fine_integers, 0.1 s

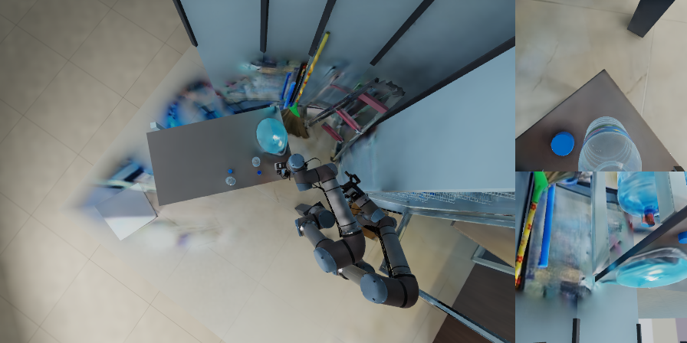R 197 410 228, 2 93 -36, -100 2 1, 88. L -15 631 159, 0 0 -100, -87 -48 0, 87. Camera -272 614 1488, 6 9 -99, 82 -58 0
19671,40991,22842,-14577,14941,10016,8760,-1531,63062,15921,-27066,15947,-78,8691

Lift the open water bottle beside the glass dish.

19671,41005,22870,-14585,14930,10028,8760,-1583,63076,15899,-27080,15938,-91,8360
